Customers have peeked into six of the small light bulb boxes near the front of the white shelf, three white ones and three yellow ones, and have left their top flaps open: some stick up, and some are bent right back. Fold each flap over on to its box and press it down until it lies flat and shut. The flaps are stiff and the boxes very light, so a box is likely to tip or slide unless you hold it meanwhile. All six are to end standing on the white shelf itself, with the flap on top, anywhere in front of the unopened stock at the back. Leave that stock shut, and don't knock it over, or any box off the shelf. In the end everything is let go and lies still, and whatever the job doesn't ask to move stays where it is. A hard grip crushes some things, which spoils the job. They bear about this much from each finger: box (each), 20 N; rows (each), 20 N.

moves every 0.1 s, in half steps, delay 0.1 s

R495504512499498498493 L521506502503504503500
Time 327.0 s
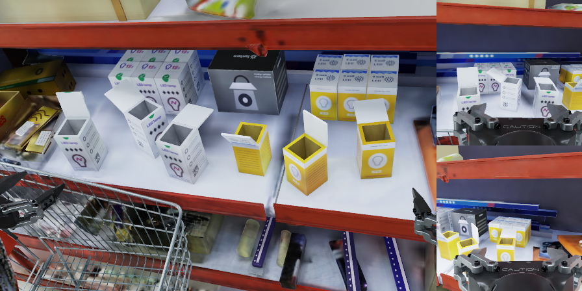C544 R559627346496524597600501504102e541636191 L402631378546525585588496454101e346628228

R489506522499496496493 L544512502504506507500
R481512543498492499478e566478523 L584524504503510503500
R476516556496490499482e587472537 L618530505504512499500e472506557
R471522562494490500471 L630534504501512498495e474512573
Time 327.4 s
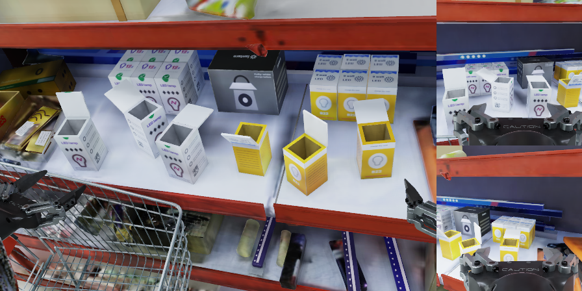C544 R556629352492526596600499508086e549634194 L413634379548524584587500450101e345629233

R472520564494490502480 L631536502502514499495
R472520566494488500471e581472563 L632536504501514498494
R474518565496490499480e585458562 L628540505499512498500
R474522563495490497471 L628540505501512498500
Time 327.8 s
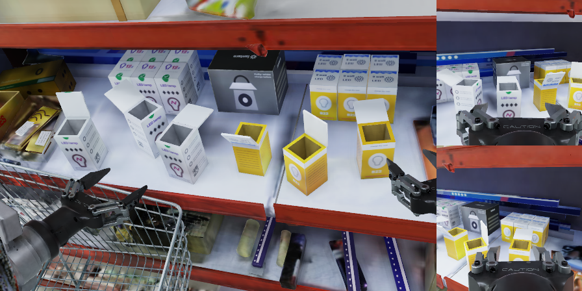C544 R550633365485530594599500516052e564630206 L440641380556522580582501443095e344636249

R472522564494490500480 L628542505501512498500
R475518567496490499472e556472578 L626544507499512498495
R475518567495490497481e555466578 L627542509499512498495
R476520565495490497483 L625542511499510498495
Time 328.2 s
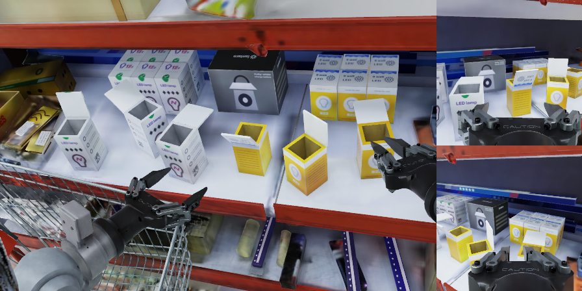C544 R543637378478533592597500523019e576625221 L466648382563520575577501436092e355649263

R474518565496490499491 L625544510499510498500
R474518563496490499490e515502579 L620542513499512498500e571534562
R474516563496492499500e513496577 L616542516499512498500e571526562
R483510546498494499500 L583532517500506500500
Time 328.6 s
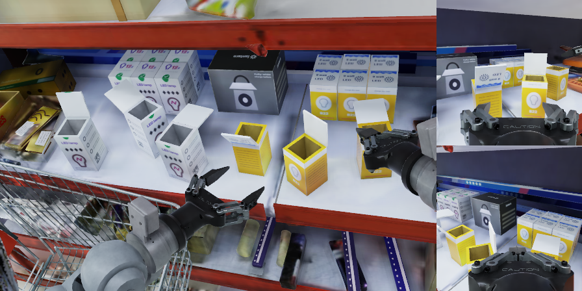C544 R537641391472537589595500530000e580625236 L491656385569519570572500430088e370658275

R488506530498496499500 L557524511500504500500
R496506516 L525512508
R498500507e506490509 L507504502
Re507488502
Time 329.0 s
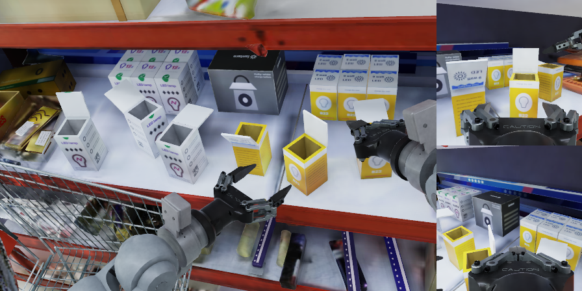C544 R535642396470538587594500533000e581625244 L501659387570518569570500428088e378660280

hold
hold
hold
R502504522498496501504 L527514499500502500500
R501510543498492499500 L553526496502504499500
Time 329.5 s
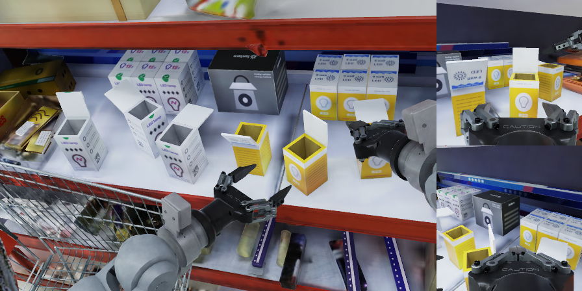C544 R535642397469538587594500534000e581624245 L502660387571518568570500428088e379660281

R489512542498494499500 L567524525499506498494
R470512533e499496544 L569520554498508501494
R468508519498498501500e506488529 L549506551500504500489
R480504510 L533508528500502500489
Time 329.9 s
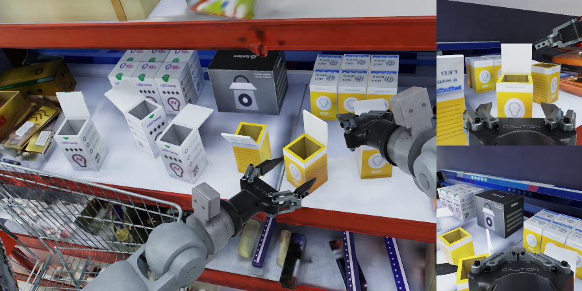C544 R531644404466540585593500537000e580625253 L514662393574517565566500425082e387661289

R493500504 L517510510498502501489e502492529
R494502500 L505502505500500500489e488490524
R493502496e513476503 L498500501501500502489
R491502496e517472502 L499504498500500500489
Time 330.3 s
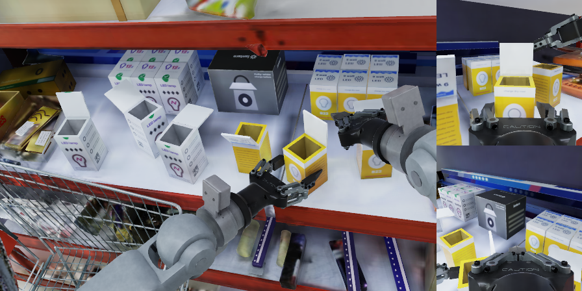C544 R530645405466540585593500537000e581624255 L518663395574517565566500425067e389660294

R490498494 L499500502500500500489
R486498495 L499500502500500500489
R469494479500496500500 L498502501500500500489e489492513
R451490464e513480486 L498502501500500500489e488492516
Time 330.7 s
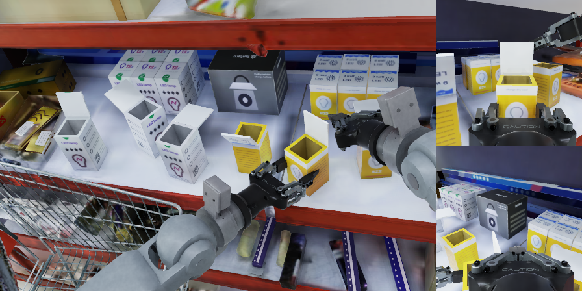C544 R528644404466540585593500537000e583621255 L518663395574517565566500424055e389660294

R439508452498492499500e512480482 L500502500501500502494
R434524449498490499500 L500500500500500500494
R451540464496492499500 L500500500500500500494
R466550474493494498500 L500500500500500500504
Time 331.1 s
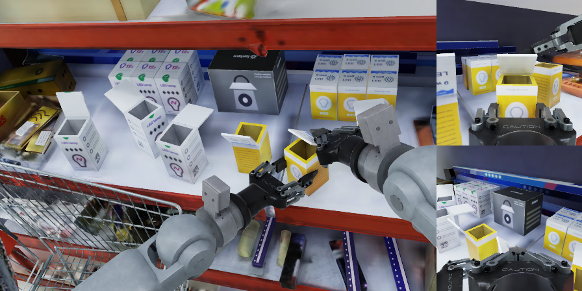C544 R518647396463541583591499541000e584619252 L518663395574517565565500424054e388659296

R484538488
R492528492e504492501 Le490492515
R499518496e507486502 L500500500500500500534e488492516
R501518496 L500500500500500500534
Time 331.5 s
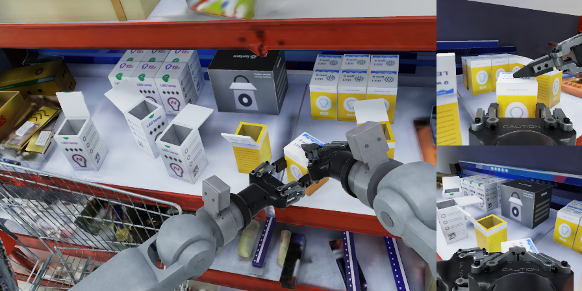C544 R514651394462542582591499542000e584619252 L518663395574517565565500424058e387659297

R505492488 L500500500500500500525
R509468481 L500498500500500500508
R505472486
R497484497
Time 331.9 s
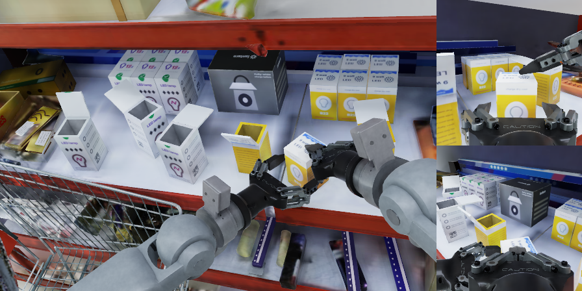C544 R516649392462544582591500542000e586616250 L518664395574517564565500424087e386658297

R495500497
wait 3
R489496497500500500490 L489500489500496500500
R482494496 L478502479498492501500
R461488494 L451506466497484503500
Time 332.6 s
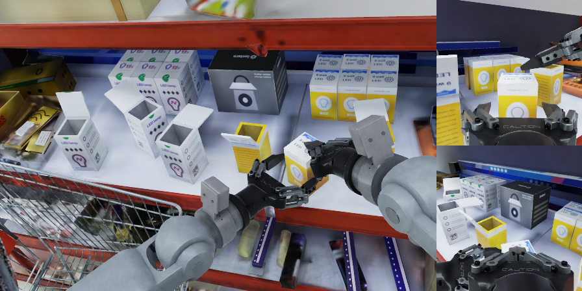C544 R515648392463544582591499542000e586616251 L516663394573517566567500426087e385659296

R446486492 L427504462497478503500
R429492490e491512529 L414502488497472503500
R423502492e491514534 L404498522497466503500
R441504495 L428496532496474501500
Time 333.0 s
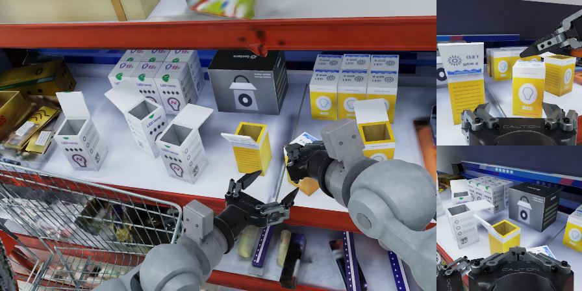C544 R504647390463544582591499541000e584619254 L501665391559521578579500439087e380660285

R458504497 L457500524496484501500
R484504500 L479498514498492501500
R492500500e504492507 L495500504
Re505488505
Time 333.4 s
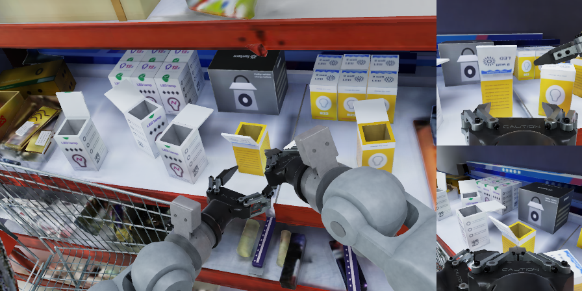C544 R497648390462544582591500542000e582622258 L492665395551523583585500448087e380661282

hold
hold
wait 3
R476510496500500500504 L482504519498490501500
R448518491 L465506539497478503500
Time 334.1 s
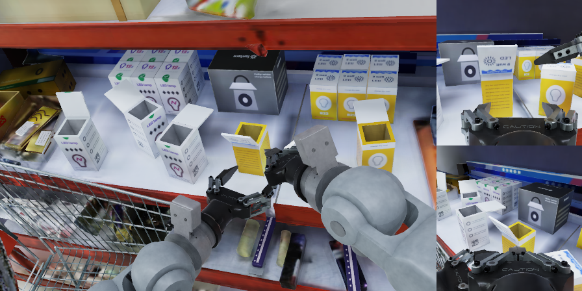C544 R497648390463543582591499542000e582621259 L492665396549523584586500449087e382661283

R433512506 L487504566497478503494
R442504524e478514556 L517500585496484501494
R469496529e491494550 L518498574498490501489e541492568
R487494522 L511504547497494503489e512486559
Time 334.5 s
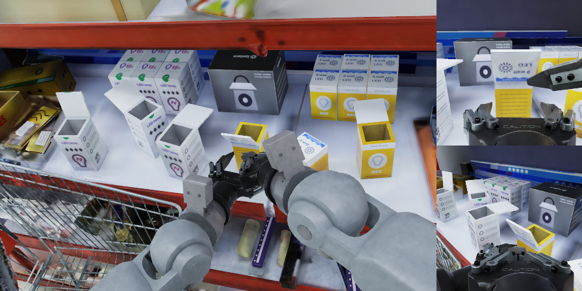C544 R485649392462543582591500542000e578625266 L491665409538526589592499461081e391662287

R497498513 L505506519499498504489
R500500508 L504502505501500502489
R502502506e512474515 L502504499500502500489
R502500506e515468517 L502500499500500500489e481488522
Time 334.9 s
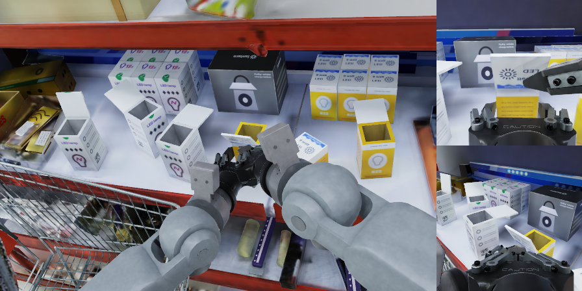C544 R484648395462543582591500542000e578624270 L492665413536527589593500462066e393661294

R506498509 L500500500500500500489e478486527
R505498509 L501496502502502501489
R512488530 L500502500500500500489
R519476549502502501500e500480529 L498502501500498500489
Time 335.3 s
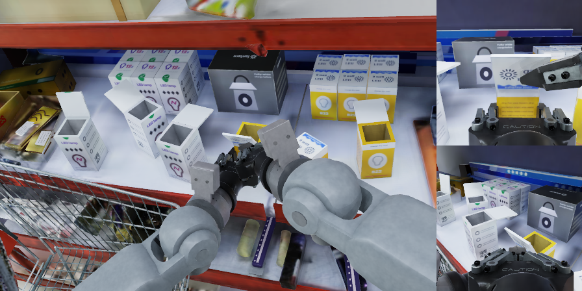C544 R485647397462543582591500542000e579620273 L492665413537527589592500462054e390659297

R529490567502506501500e495484536 L498502501500500500494e482488524
R532516570499508498500 L500502500500500500494e480486526
R525538553497508497500 L499502498501500502494
R516546535495506497500 L501502498500500500504
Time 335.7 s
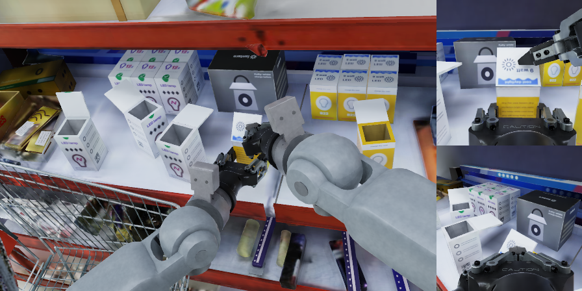C544 R490647409465543583592499539000e578619279 L492665414536527589593500463054e389658299

R506540515
R504528505e502490508
R500518500e506484507 L500502500500500500534e486488518
R504518499 L500500500500500500534e486488518
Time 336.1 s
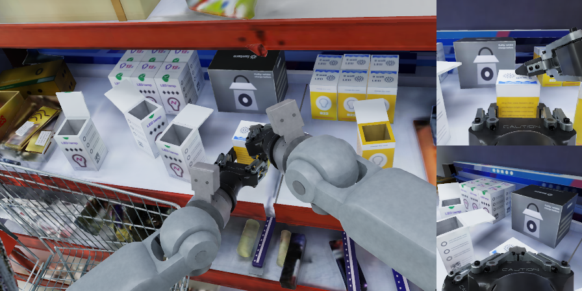C544 R491652412466543584593500537000e577619281 L492665413536527589593500462058e388658300

R508492490 L499498502500500500525
R510468483 L499496502500500500508
R507472488
R497482497
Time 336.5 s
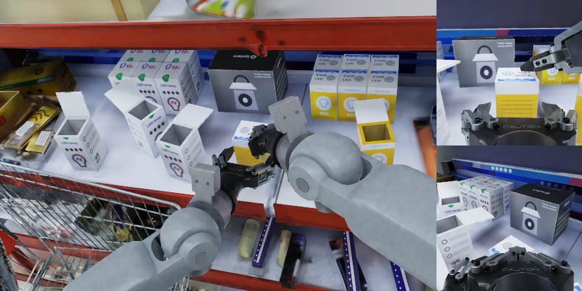C544 R492649410467545583593500537000e578616281 L492666413536527589593500462087e387657301

hold
hold
hold
hold
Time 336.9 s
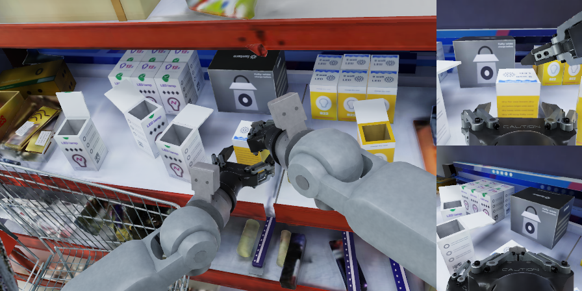C544 R492648410467544583593499537000e579616280 L492665413536527589593500462087e386657301

R514498496498502501514 L495500483
R528494495498504499508 L491498467
R558486492498510499518 L485498438500502500491
R577480487498514499514 L480494418500504500491
R593480485498516499528e534462458 L501492419500506500475
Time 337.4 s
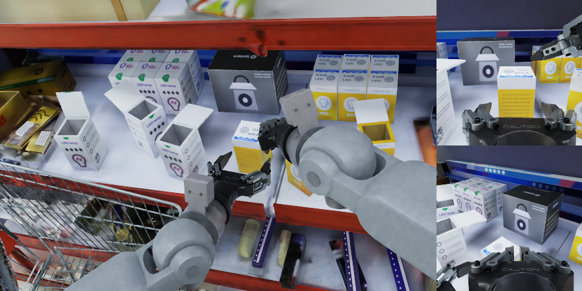C544 R501646409471546584595500532015e581613277 L489665405536527589593500462083e383657298

R592486481496514499521e532460456 L523488432500508500480
R593488485497516497528 L539490444499510498468
R588490487498516499519 L547492452500510500478
R580498482496514499526 L552492457498508501468
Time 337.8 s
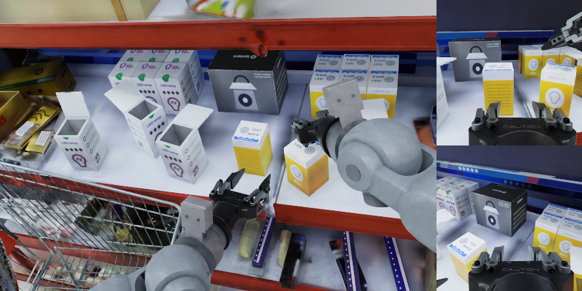C544 R520644405482549585598499521048e587606267 L493663392541527587590500457050e380658293

R583504484496514499518 L555492460498508501477
R581510484496514499525 L558490463500510500471
R581516484496516499517 L561490465500510500481
R566520490498514501513 L553494473500508500482
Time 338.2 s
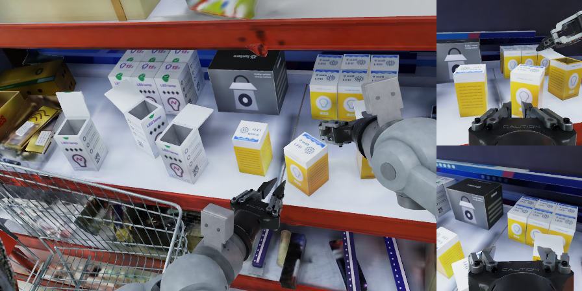C544 R537645401491552585599499511077e590602260 L505661384547528584587500451013e385660293

R552522492498512501506 L542496480500508500492e515496525
R528516495498506501500 L523500492e504494524
R510504499 L506500498
L498506501
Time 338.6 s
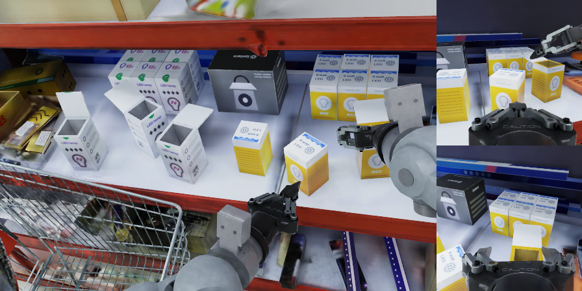C544 R545648400496553585600499505086e591601257 L512660380551527582585500447000e389659296

R503500503 L498504501
R503500503
L500504500
hold
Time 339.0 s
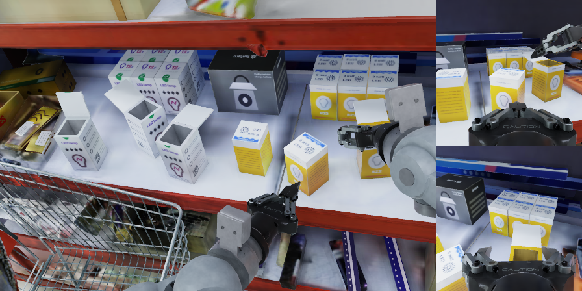C544 R545648400496553584600500505086e591601257 L512660380551527582585500447000e389659296

hold
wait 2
R509502489498504501500 L521498484500502500504
R521502480496508499500 L540496471500506500500
R521536480498510499500 L557492472500508500500
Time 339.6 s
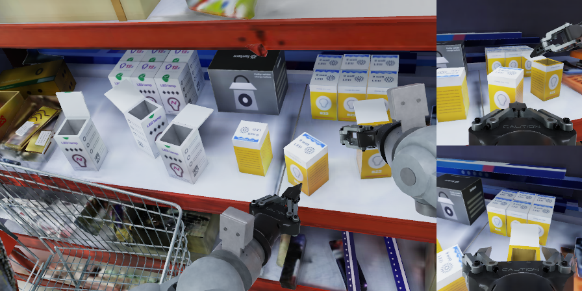C544 R547648399498554584600500502086e591601256 L514660379551528581585500447000e390659297

R512570484498510501500 L558490486500508500500e534494534
R500592494494504502494 L548490493500506500500e526488541
R501584510496500499494 L533494499
R504560515498500499489 L522498498500504500500
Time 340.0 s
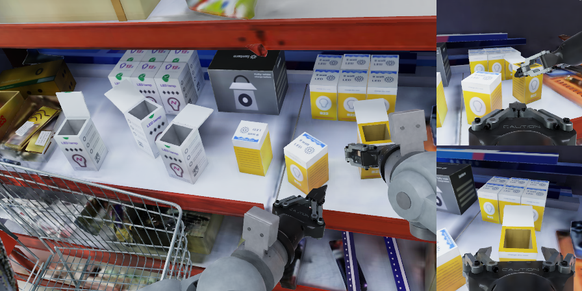C544 R549660398502555584600500498084e590603256 L524659376555528579582500443000e396658302

R505544511498500501489 L514496498e501488527
R504520505500500500489 L507496502e498486530
R504510499498500499489 L504496505
R499504498498500501489 L503498503
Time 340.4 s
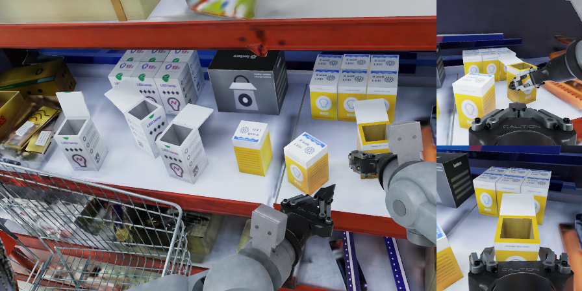C544 R550667400502555583600500498070e589607258 L527658375556528578581500441000e397657306

R499502498500500500489 L504498505
R500502500500500500489 L504498505e499486527
R499502498500500500489 L505496505e498482532
R500478492500492500489 L502498506
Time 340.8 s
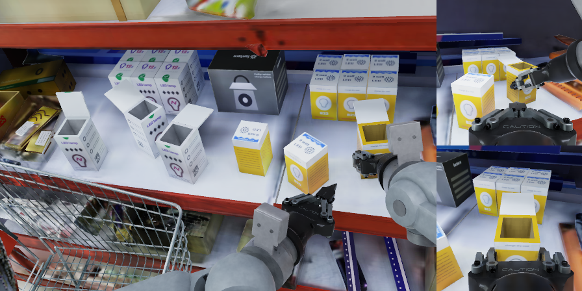C544 R550667400502555583600500498056e589606258 L528658376556528578581499441000e397656308

R500456485500484500489 L503504503
R507446473501464498494 L518504520
R504450462502446499494 L533502537e533484530
R522476452499444498494 L540500547502498499500e539480537
